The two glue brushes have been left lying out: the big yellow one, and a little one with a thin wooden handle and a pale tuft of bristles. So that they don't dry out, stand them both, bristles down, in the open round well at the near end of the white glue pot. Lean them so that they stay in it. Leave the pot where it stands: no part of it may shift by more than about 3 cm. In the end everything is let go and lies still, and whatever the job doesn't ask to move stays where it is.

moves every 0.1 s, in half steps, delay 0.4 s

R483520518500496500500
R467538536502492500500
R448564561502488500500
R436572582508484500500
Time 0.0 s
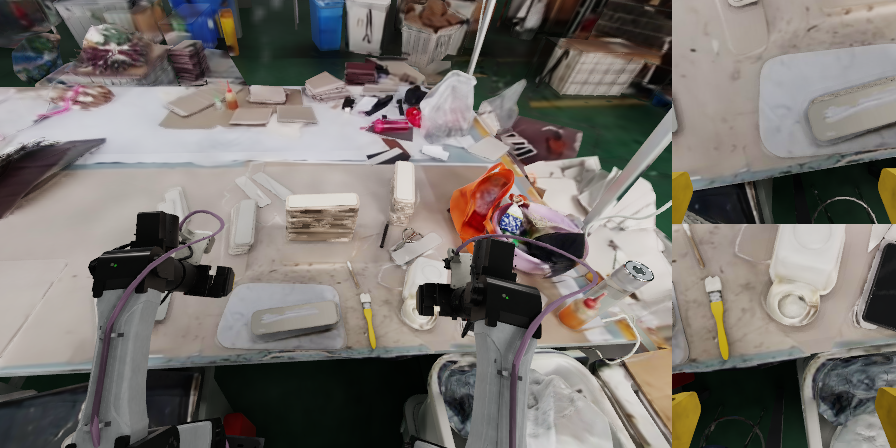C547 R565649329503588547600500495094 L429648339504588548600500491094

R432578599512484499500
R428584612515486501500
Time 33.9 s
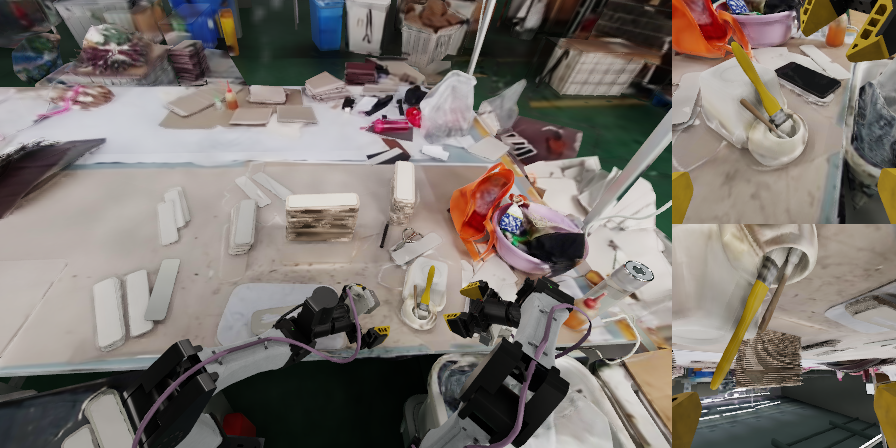C547 R581679343441564549434497425093 L532676337589529536538500407094

R501488494
R501488494
R503488493
done
